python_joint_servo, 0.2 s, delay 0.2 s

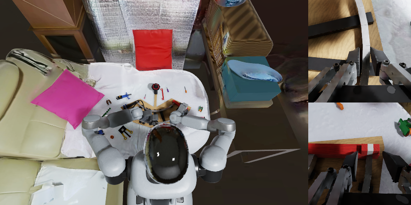R joints -11 55 -63 85 105 21 74, 550 -253 87, 57 -41 -71, -58 -81 1, 44. L joints 0 -56 74 -82 -39 15 28, 429 0 57, 2 -57 -82, -100 -4 0, 21. Camera -80 34 1396, 47 -1 -88, -2 -100 -1
right.servo_j([-0.189, 0.958, -1.099, 1.490, 1.831, 0.365, 1.286])
right.gripper.move(0.044)
left.servo_j([0.007, -0.969, 1.288, -1.426, -0.686, 0.265, 0.483])
left.gripper.move(0.021)

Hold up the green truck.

right.servo_j([-0.163, 0.933, -1.101, 1.594, 1.816, 0.374, 1.372])
right.gripper.move(0.045)
left.servo_j([-0.036, -0.909, 1.280, -1.498, -0.699, 0.287, 0.519])
left.gripper.move(0.023)
